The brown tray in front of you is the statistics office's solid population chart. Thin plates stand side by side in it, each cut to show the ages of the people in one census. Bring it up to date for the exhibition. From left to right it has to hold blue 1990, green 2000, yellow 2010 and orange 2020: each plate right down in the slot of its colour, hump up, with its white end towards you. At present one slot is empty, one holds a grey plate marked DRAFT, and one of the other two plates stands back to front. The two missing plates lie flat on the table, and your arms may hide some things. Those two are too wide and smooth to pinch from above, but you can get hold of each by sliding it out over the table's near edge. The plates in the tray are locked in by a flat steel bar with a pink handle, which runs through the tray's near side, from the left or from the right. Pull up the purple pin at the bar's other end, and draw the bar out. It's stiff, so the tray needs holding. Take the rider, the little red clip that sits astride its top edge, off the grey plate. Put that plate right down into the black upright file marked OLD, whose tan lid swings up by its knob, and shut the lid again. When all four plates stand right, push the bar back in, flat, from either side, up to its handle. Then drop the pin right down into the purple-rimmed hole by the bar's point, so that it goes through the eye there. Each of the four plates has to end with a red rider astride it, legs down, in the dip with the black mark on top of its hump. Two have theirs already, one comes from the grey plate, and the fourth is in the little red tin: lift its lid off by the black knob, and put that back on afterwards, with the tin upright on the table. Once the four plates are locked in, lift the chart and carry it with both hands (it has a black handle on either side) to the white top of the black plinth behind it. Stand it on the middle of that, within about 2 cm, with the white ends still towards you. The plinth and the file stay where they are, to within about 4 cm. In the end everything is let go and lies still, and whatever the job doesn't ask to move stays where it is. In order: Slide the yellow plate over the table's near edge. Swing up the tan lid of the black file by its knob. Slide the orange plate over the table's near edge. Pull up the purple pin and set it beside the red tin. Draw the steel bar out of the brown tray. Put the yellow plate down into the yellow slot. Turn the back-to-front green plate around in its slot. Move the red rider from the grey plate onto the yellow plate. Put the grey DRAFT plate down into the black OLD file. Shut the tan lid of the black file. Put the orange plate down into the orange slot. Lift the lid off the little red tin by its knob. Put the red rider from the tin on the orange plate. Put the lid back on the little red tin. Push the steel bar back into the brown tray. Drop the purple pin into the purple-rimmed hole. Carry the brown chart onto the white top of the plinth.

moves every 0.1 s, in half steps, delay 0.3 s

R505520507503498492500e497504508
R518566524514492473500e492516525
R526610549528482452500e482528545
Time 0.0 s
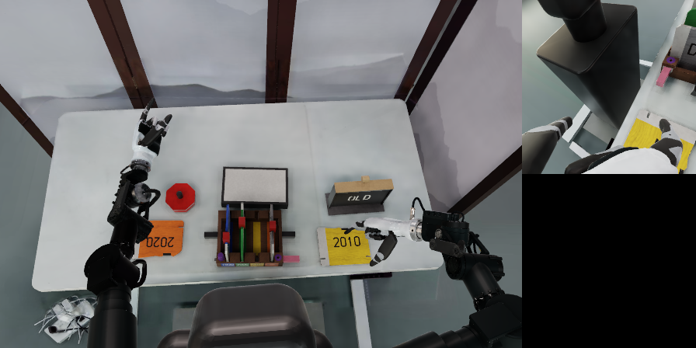C564 R570778330443559444445523580092e617710273 L435751418544432559448534578092e425742304

R522624568537472445500e470538560
R505608581543466450500e464542563
R485576577540466461500e465536555
R477542550526476478500e475524536
R484514523513490493500e488510517
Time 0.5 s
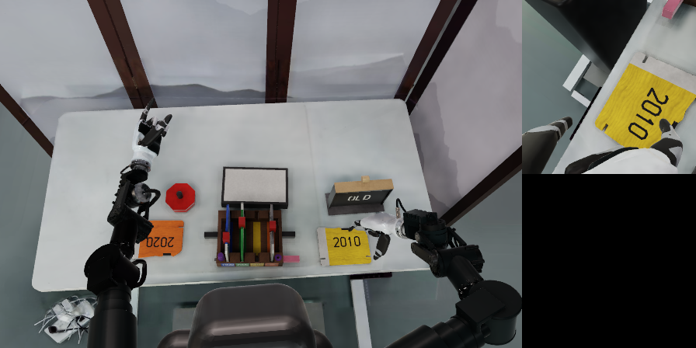C564 R578800340476586454443526578092e613714280 L435751418544432559448534578092e425742304

R495502508
R498498504
hold
hold
hold
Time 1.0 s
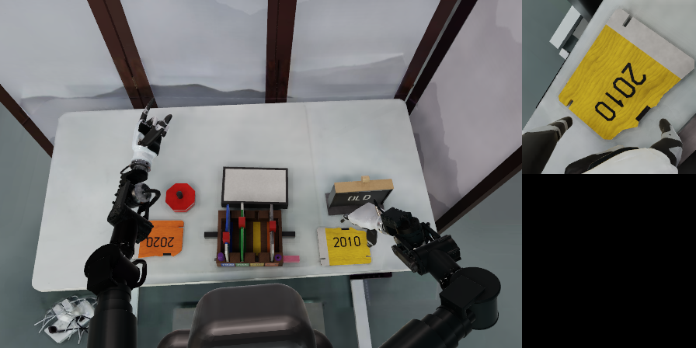C564 R575808349494594467436522574092e609719287 L435751418544432559448534578092e425742304

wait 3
R498502502500500500462
R498504504500500500462
R497506506500500500484
R495506506
R496506502
R496506502
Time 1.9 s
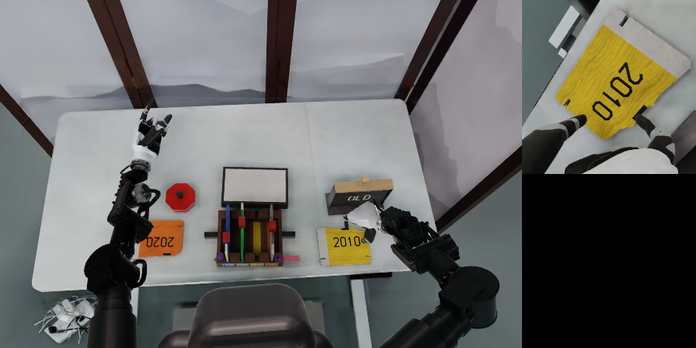C564 R575808350494594467436522574054e609719287 L435751418544432559448534578092e425742304

R496506504
R496506502
R496506502
R496506502
R496508502
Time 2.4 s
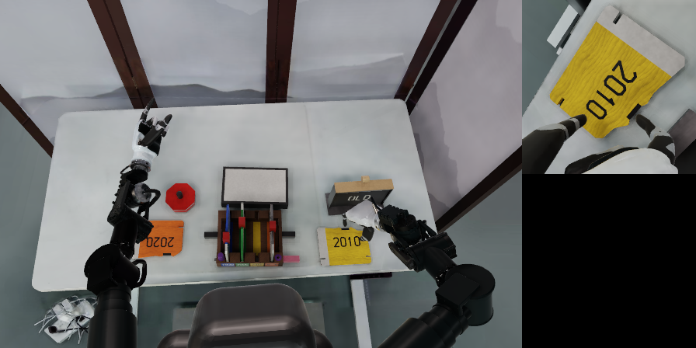C564 R574809351494594468436521574054e608720289 L435751418544432559448534578092e425742304

R496508502
R496508502
R494508501
R496506500
R496508500
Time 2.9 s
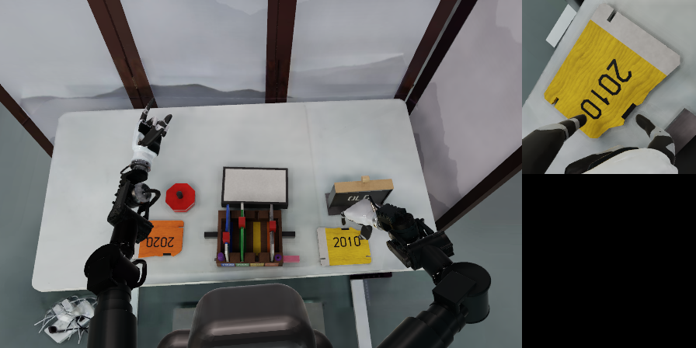C564 R573810353494595468436521574054e607721290 L435751418544432559448534578092e425742304

R498510500
R496510498
R498510498
R498508498
R498508498
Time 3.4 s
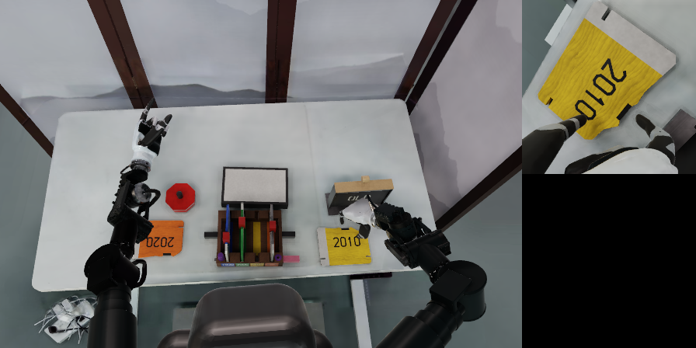C564 R572812354494595468436521574054e605722291 L435751418544432559448534578092e425742304

R500510498
R500510496
R500510496
R500510496
R500510496
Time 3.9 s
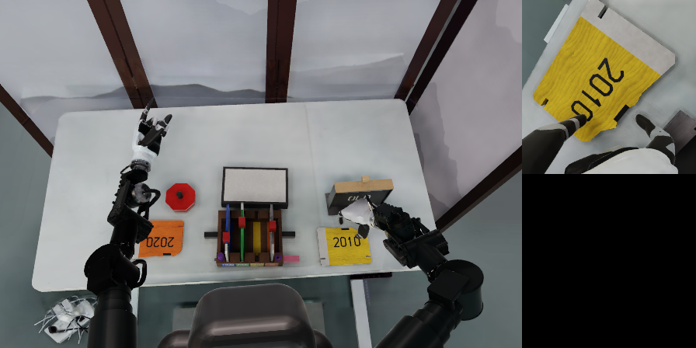C564 R572813354494594468436521574054e605723292 L435751418544432559448534578092e425742304

R500510496
R500510496
R500500500
hold
R500500498
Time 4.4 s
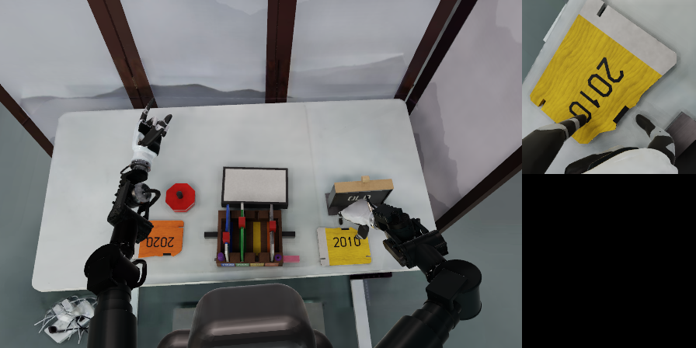C564 R572814354494594468436521574053e604724292 L435751418544432559448534578092e425742304

hold
hold
R501500490
R502500482
R504500474
R509500471
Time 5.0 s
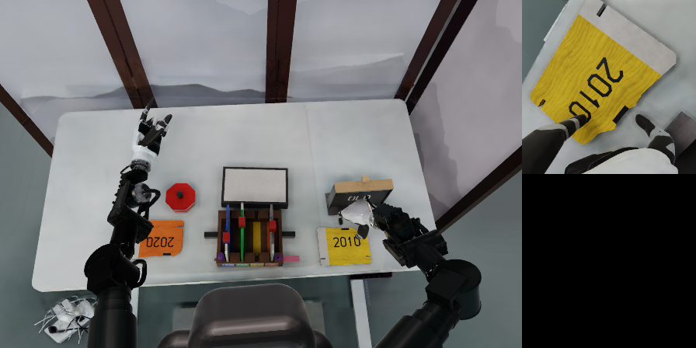C564 R572814354494594467436521574053e604724292 L435751418544432559448534578092e425742304

R508502475
R508502475
R507502472
R507502472
R506502474
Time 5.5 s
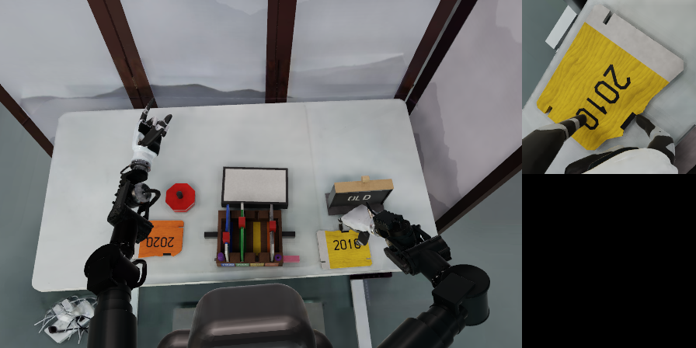C564 R572814349494594468436521574053e607722289 L435751418544432559448534578092e425742304

R506502476
R506502478
R506502480
R506502482
R506502482
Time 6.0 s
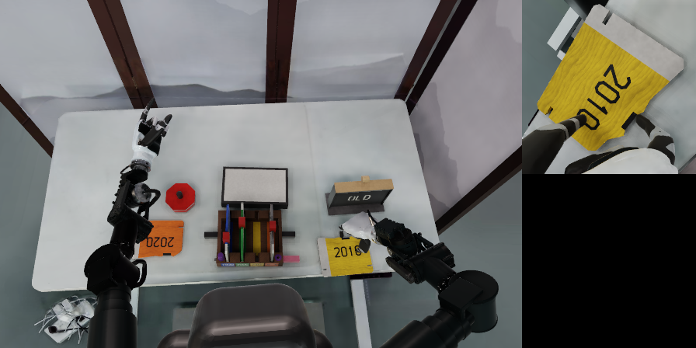C564 R572814344494594468436521574053e610721286 L435751418544432559448534578092e425742304

R505502484
R505502484
R505502486
R505502486
R505502488
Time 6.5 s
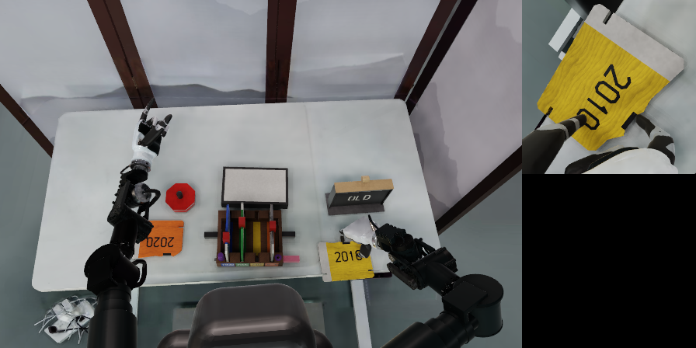C564 R572814340494594468436521574053e611720284 L435751418544432559448534578092e425742304

R505502488
R505502490
R505502488
R505502488
R505502488
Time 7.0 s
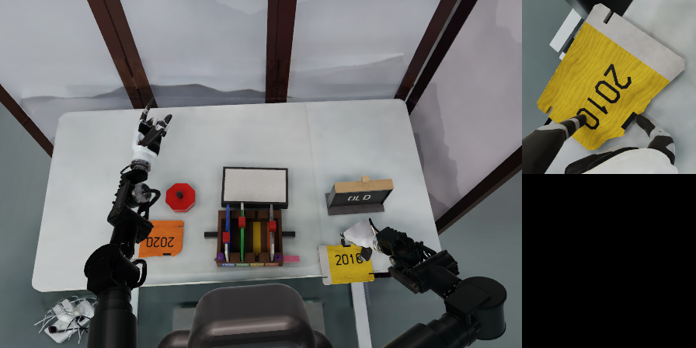C564 R573814338494594468436521574053e612719282 L435751418544432559448534578092e425742304

R503502488
R503502488
R505502488
R505500488
R505502492
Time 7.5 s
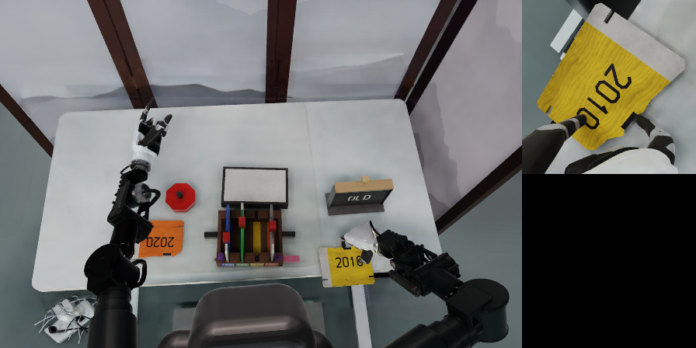C564 R573814336494594468436521574053e613719281 L435751418544432559448534578092e425742304

R504502496
R504502496
R502502496
R502502496
hold
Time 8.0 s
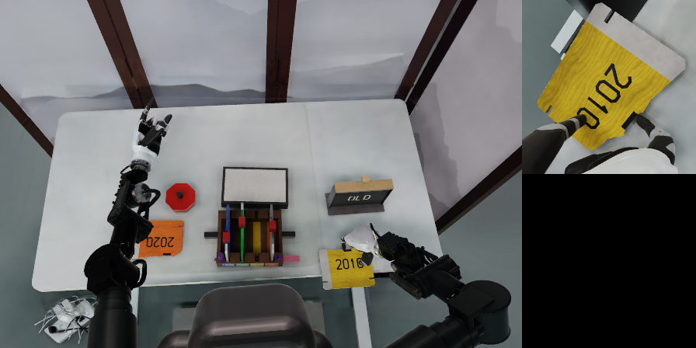C564 R573814335494594467436522574053e613718280 L435751418544432559448534578092e425742304

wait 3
R501462508502502500500
R501422516
R509402535512508499500
R514404541518516500500
R518408540518520498500
R518408540518518498500
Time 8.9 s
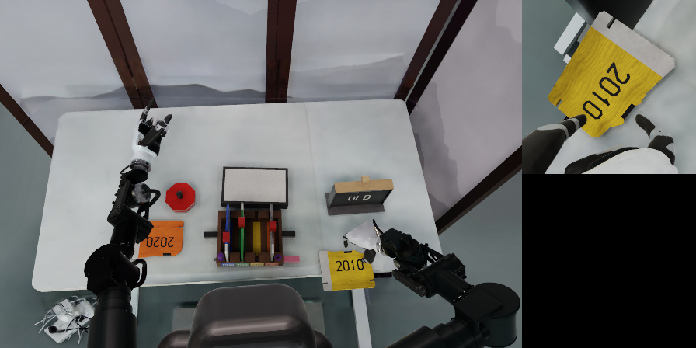C564 R573805336494595468437521575053e615714278 L435751418544432559448534578092e425742304

R518406540520518498500
R518408540520518498500
R510444523512510499500
R503478508
hold
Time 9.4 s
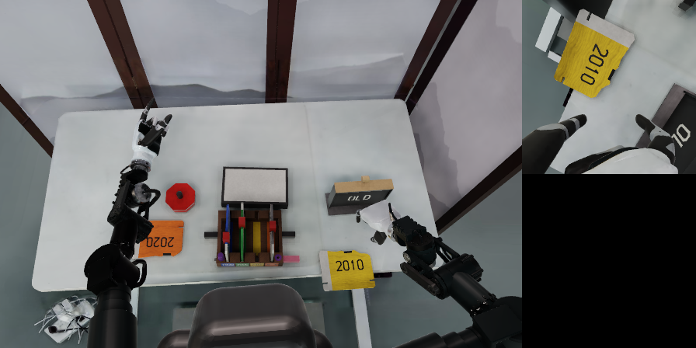C564 R577783345491598485451509587053e617706271 L435751418544432559448534578092e425742304

hold
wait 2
R500494518502504502500e497504508
R505484557505516509500e494518524
R509476597511530515500e488536541
R514484612510542523500e483550551
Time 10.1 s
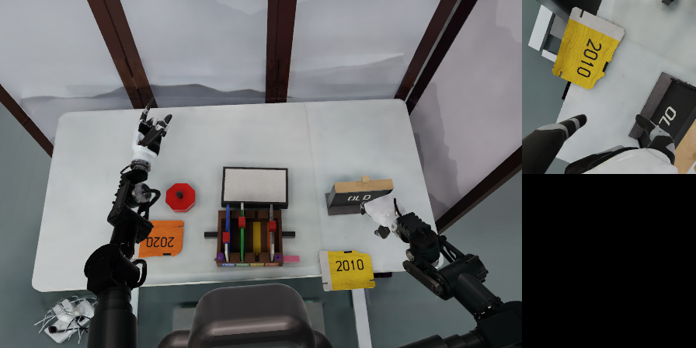C564 R578778348491599489454506589053e617705270 L435751418544432559448534578092e425742304

R513494602505544531500e479556550
R511506577501538530500e480554542
R506514545498526520500e484540527
R499516514495510508500e491520513
R496510502
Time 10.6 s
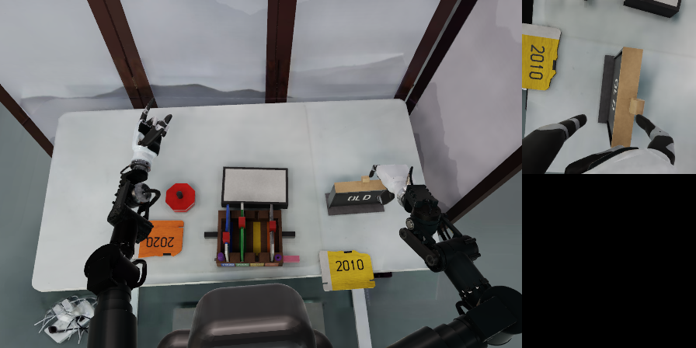C564 R582770372471596504484491598053e615713278 L435751418544432559448534578092e425742304

R498504500
hold
hold
hold
hold
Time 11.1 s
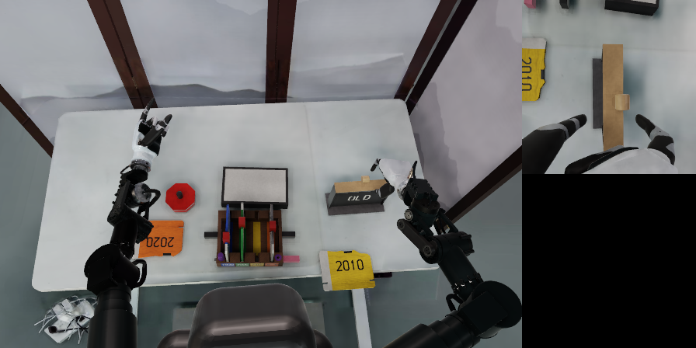C564 R583772376466594505492492599053e613717281 L435751418544432559448534578092e425742304

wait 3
R496512500502500500500
R490522499504500500500
R490520497
R490522497502500500500
R492524499
R492522495
R492520497502500500500
R490524499
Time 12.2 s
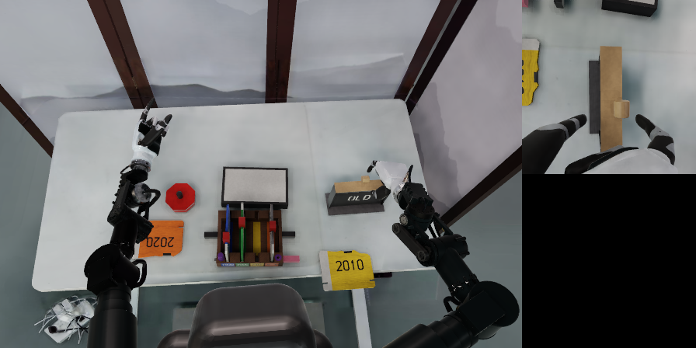C564 R581776376465593508492489599053e613719281 L435751418544432559448534578092e425742304

R492522497
R497506488510500501500
R502494480518500502500
R509498473518500502500
R510500477518502500500
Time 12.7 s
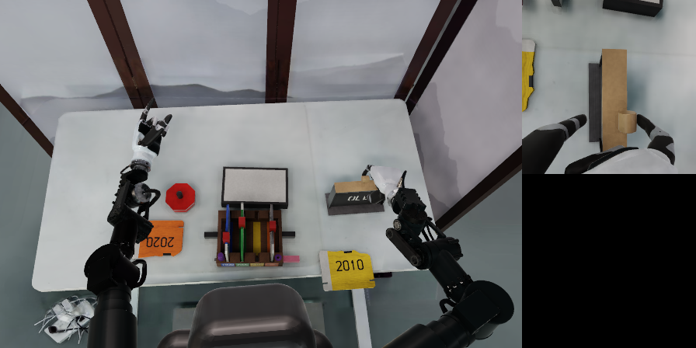C564 R578780376465593510492486599053e612722281 L435751418544432559448534578092e425742304

R508500477518502500500
R506502476518500502500
R508504477518500502500
R508506477518502500500
R506508476516502499500
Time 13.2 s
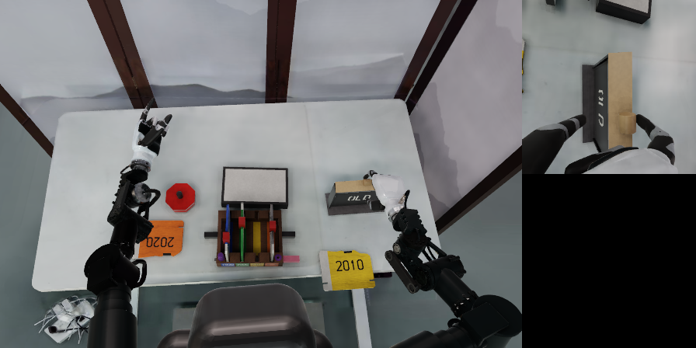C564 R578778371463589527493468594053e615722274 L435751418544432559448534578092e425742304

R504510476516500501500
R503510484510500501500
R503512484508500501500
R501508486512500501500
R501512486510500501500
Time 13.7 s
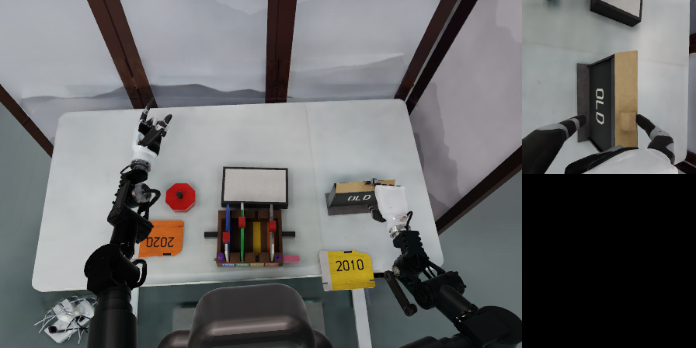C564 R579779367462583542493453588053e617724269 L435751418544432559448534578092e425742304

R501512488510500501500e498534478
R501510488510500501500e496538474
R502530478504502502500
R499518486506500503500
R501510492508500501500
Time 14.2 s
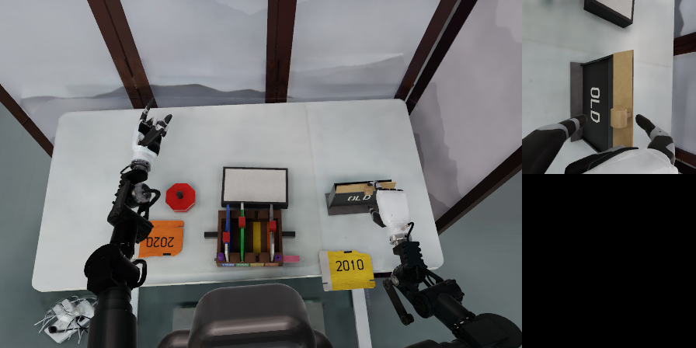C564 R580778365462577551493442581053e617728266 L435751418544432559448534578092e425742304

R501510492506500501500e492532477
R501510492506500501500e490538473
R499526484502500502500
R499518488506502503500
R498506496
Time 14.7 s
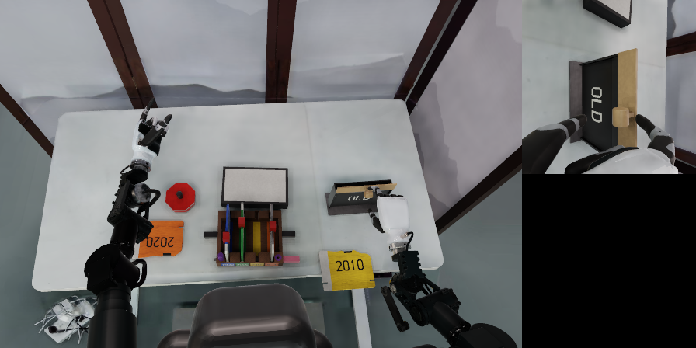C564 R580780363461573557493436577053e616735262 L435751418544432559448534578092e425742304

R500508496504500500500e488530479
R500508496506500501500e484538472
R497526486502500502500
R497518490504500502500
R501510494508500501500
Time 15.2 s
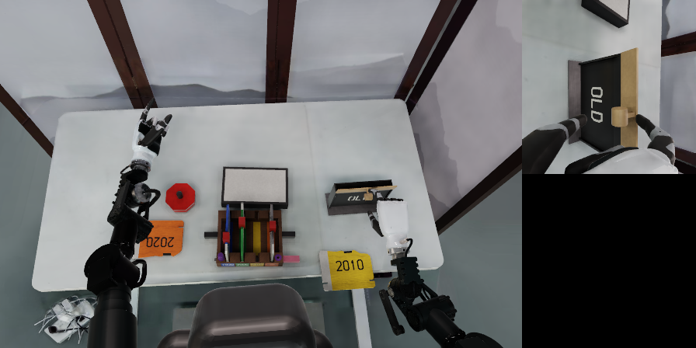C564 R580781362461569561494432573053e614741258 L435751418544432559448534578092e425742304

R500508496e482534478
R498510496e486524483
R497512494
R498504498
hold
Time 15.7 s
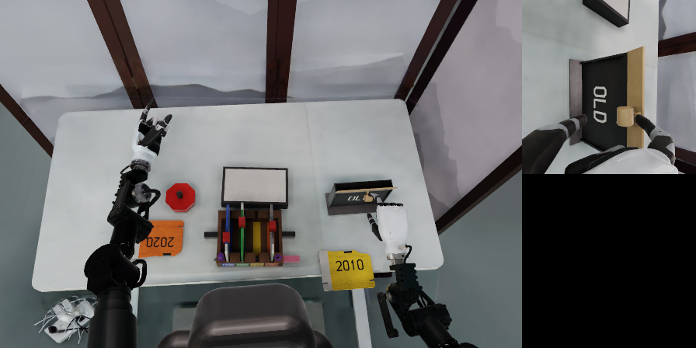C564 R580784361461566564494429570053e610747254 L435751418544432559448534578092e425742304

hold
R500466500
R500430500
R504444500
R502482498e501500488
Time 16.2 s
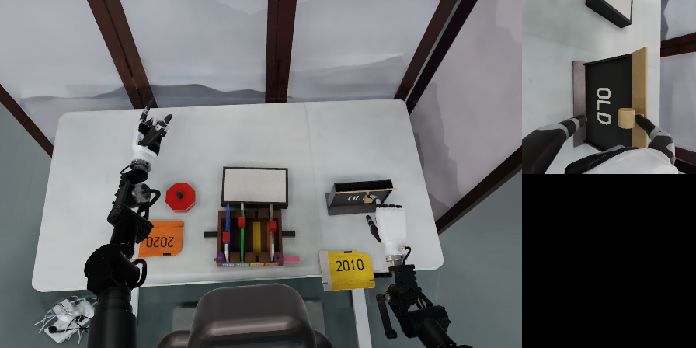C564 R580784360460566563495429570053e610748253 L435751418544432559448534578092e425742304

Re495510489
R496506496
hold
hold
hold
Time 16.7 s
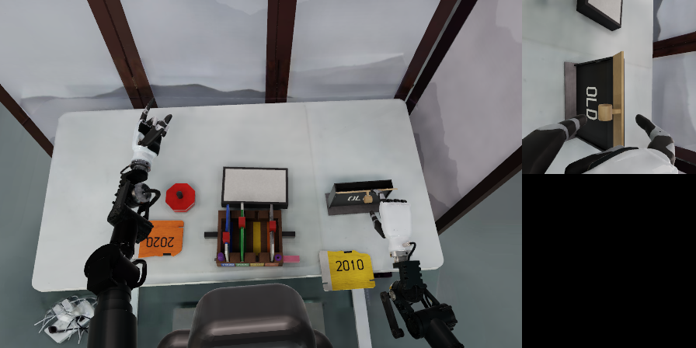C564 R580776361461566564494429570053e612744251 L435751418544432559448534578092e425742304

hold
L504498500500502502500e498498500
L512492499501506510500e496496502
L524480498504510518500e490492501
L534474497507514529500e486486503
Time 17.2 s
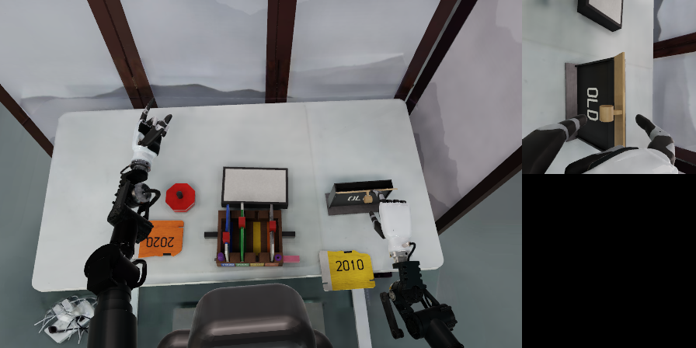C564 R580776360460566564495429570053e612744251 L435751418544432559448534578092e425741304

L547472494509520539500e482480504
L555474489510524545500e476476504
L558480481509526553500e470474501
L559492473511528559500e464472499
L551506467512528565500e462468499
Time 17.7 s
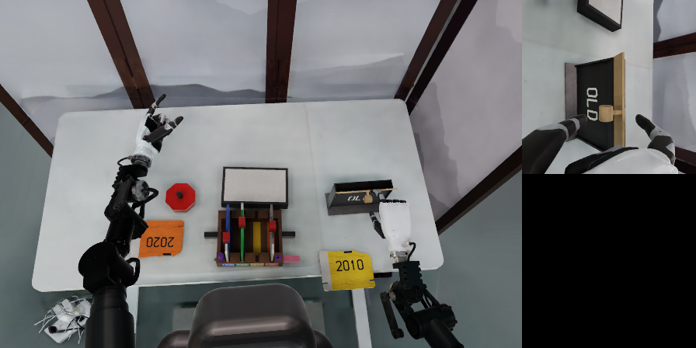C564 R580776360460566564495429570053e612744251 L445747417567444549453518586092e421739304

L544524458512530569500e462466497
L531538451510530571500e460462494
L513554447509530575500e459460492
L497566442509532575500e461460490
L478576436507532575500e461460486
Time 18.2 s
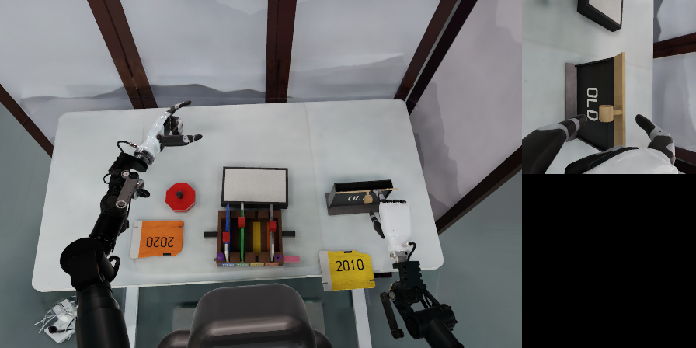C564 R580776360460566564495429570053e612744251 L460751408597491522477489597092e413731304

L460580430505532573500e461460484
L442582428504530571500e462460480
L430580427502530566500e464462481
L421576424500530562500e466464479
L417568424499528556500e468464477
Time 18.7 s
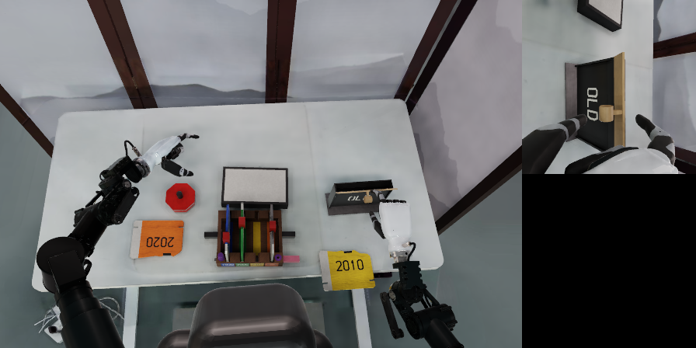C564 R580776360460566564495429570053e612744251 L457773390583556494519482596092e404722301

L415560424497526552500e470466477
L416550428496526546500e474470478
L422540433496524540500e478474478
L431534438495520534500e480478478
L443526447496516526500e484482482
